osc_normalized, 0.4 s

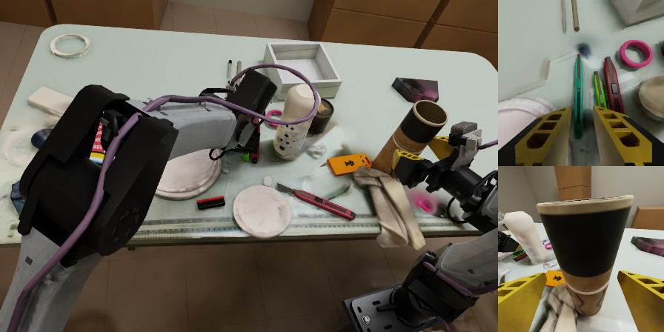R 259 -427 109, 96 21 -18, 21 -98 -4, 94. L 416 -94 31, 58 -23 -78, -38 -93 0, 29. Camera -54 96 604, 54 -28 -80, -28 -95 14

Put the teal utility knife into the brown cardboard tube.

[0.048, 0.010, -0.011, 0.003, -0.002, 0.005, -1.00, 0.001, -0.001, -0.043, 0.000, 0.000, 0.000, 0.41]
